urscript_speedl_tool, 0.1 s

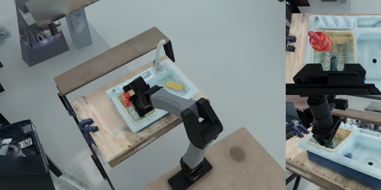R -4 966 562, -26 89 37, 82 1 58, 18. Camera 1026, 0 82 57, 100 0 0

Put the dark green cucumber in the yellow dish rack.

speedl(in_tool([0.002, -0.003, -0.004, 0.00, 0.00, 0.00]), a=5)
rq_move(255)
